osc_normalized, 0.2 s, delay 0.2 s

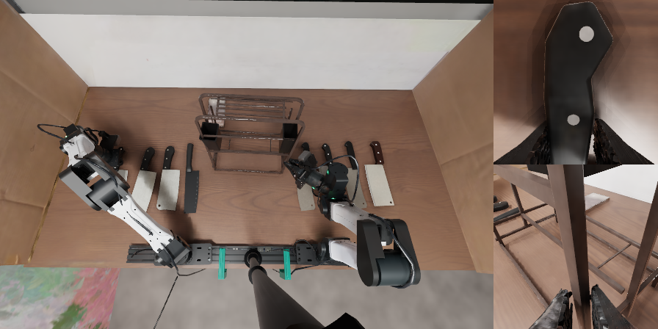R 312 -124 136, 64 72 -26, 74 -67 0, 11. L 358 570 14, 15 0 -99, -1 -100 0, 29. Camera -8 39 895, 38 -1 -93, 0 -100 1

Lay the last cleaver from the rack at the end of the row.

[0.000, 0.000, 0.000, 0.000, 0.000, 0.000, 1.00, 0.000, 0.000, 0.000, 0.000, 0.000, 0.000, 1.00]
